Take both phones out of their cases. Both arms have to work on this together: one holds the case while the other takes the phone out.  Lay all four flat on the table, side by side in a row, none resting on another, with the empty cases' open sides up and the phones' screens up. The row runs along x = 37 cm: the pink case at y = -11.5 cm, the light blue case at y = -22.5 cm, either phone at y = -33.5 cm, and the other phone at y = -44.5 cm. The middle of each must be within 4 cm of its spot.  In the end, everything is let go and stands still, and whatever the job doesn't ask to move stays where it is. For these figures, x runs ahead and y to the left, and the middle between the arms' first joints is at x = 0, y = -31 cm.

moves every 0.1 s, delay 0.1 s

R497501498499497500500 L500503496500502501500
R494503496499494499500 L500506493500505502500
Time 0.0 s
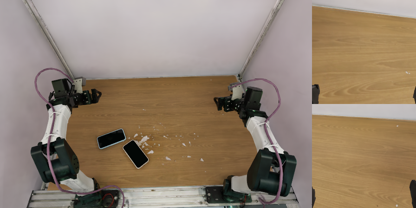C555 R581690387471555578595510529089 L416685392530562572594469487089

R486506492498487498500 L500515483499511503500
R477508488497480497500 L500520474499517505500
R471510485496474497500 L500524466500523506500
R467510483496471496500 L503525461501527507500
R466507482497469496500 L506524459503530507500
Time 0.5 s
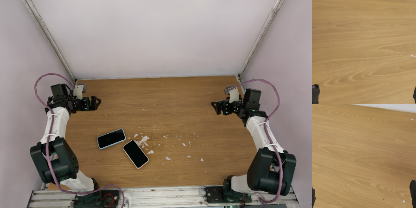C555 R576694383461560570590509542089 L414694385535567565594472478089

R464502483499468495500 L508523458504531507500
R463499483500467495500 L508522458505532507500
R463500483500467495500 L508521458505532507500
R464501482500467496500 L508522458506532506500
R465502481500467496500 L508525457506532505500
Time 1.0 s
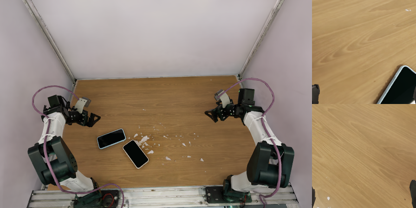C555 R566700376445566550571507570089 L414705371546572552584482450089

R465502480500467496500 L508527456505532505500
R465502479500467496500 L508528457505531504500
R465502479501467496500 L508529458505531504500
R467502479501469497500 L507529458505530503500
R476498484501476498500 L506520468505523501500
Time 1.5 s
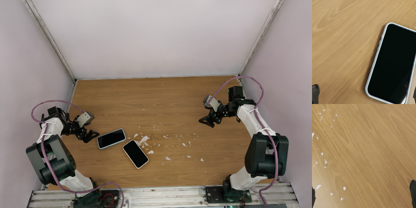C555 R556704369436572526542504591089 L415716357554575537564491424089

R478498485501478499500 L505517471504520501500
R479496487502480499500 L504515474504518502500
R479497487501480499500 L504516474503516502500
R483496490501485500500 L504512479501512500500
R486496492501487500500 L503509483500509499500
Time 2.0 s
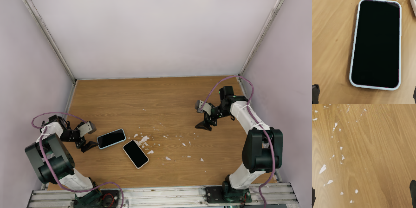C555 R549707363435575510519503598089 L416722348558576529546500411089

R488496493501488499500 L503506487499507499500
R487496493501488499500 L503505487498505498500
R487497494501488499500 L504505487498504498500
R490497494500490499500 L504505487497503497500
R493496496500492499500 L504504488497503497500
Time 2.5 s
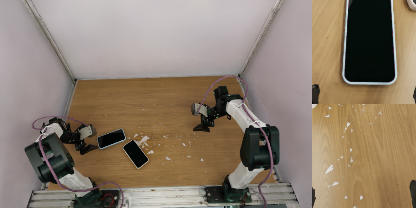C555 R545708361435576502506502600089 L416724346558577527539503408089

R493496497500493499500 L503502490497502497500
R492496496500492499500 L504501491497501497500
R492496496500492499500 L504501491497500496500
R494495497500494499500 L504500491496500496500
R496495498500496500500 L504500492497500496500
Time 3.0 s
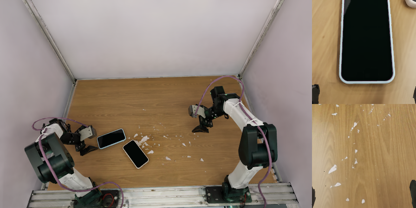C555 R543709359436577498498501600089 L416725345558577526537503407089

R498494499 L504500493497500496500
R498494500 L504500495498500497500
R498493500 L503499497
R498493500 L502499499
R498494500 L501499501
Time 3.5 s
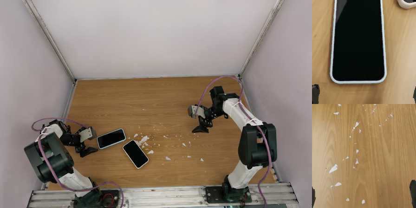C555 R543709359436577497496501600089 L417725343560577523537499407089

R498497499 L501499502
R498499498 L501499502
L501499502
L501499502
L500499502
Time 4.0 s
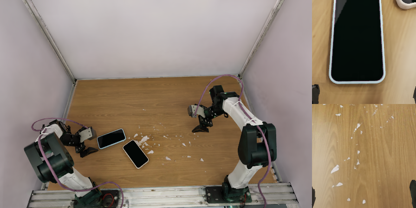C555 R543708359437577495495502600089 L417725343560576523537499407089

L500499502
hold
hold
L503502503
L507504505500501500500
L512508509
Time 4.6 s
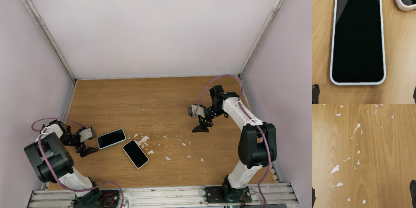C555 R543708359437577495495502600089 L417725343561576524537499407089

L517512513
L519515515500499500500
L516514515
L510510513501497501500
L505508512501497501500
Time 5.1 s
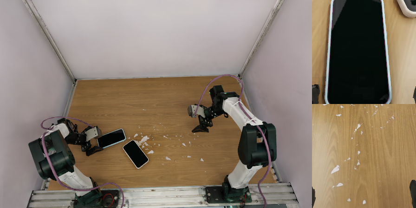C555 R543708359436577495495502600089 L423729346562576522536499407089

L503507509
L503508507
L503508505
L503507504
L503506503
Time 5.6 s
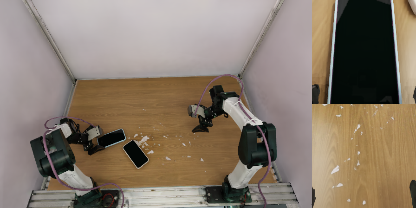C555 R543708359436577495495502600089 L423732348561576524538499407089

L503506503
L503506503
L503507503
L503507503
L503506503
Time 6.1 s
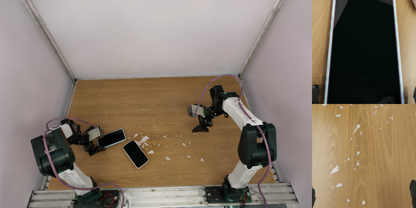C555 R543708359436577496495501600089 L423734348561576524538498408089

L503504503
L502502503
L502501503
L503501502
L503501502
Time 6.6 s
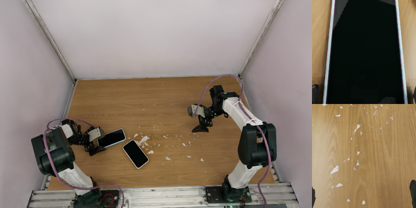C555 R543708359436577496495501600089 L423735348561576524538499407089

L501501501
L500500501
hold
hold
L500500500500500500460
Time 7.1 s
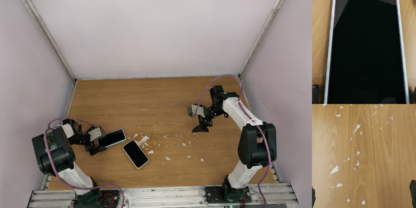C555 R543708359436577496495501600089 L424735349561576524538499407089

L500500500500500500460
L500500500500500500460
L500500500500500500460
L500500500500500500460
L500496500
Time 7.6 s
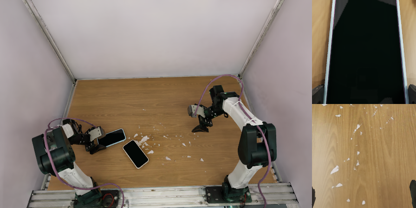C555 R543708359436577496495501600089 L424735349561576524538499408076

L500493500
L503481500
L507470502
L517459503501502501490
L524451507503503501490
L522454509503503502490
L527462509502502501490
L533469508501502501490
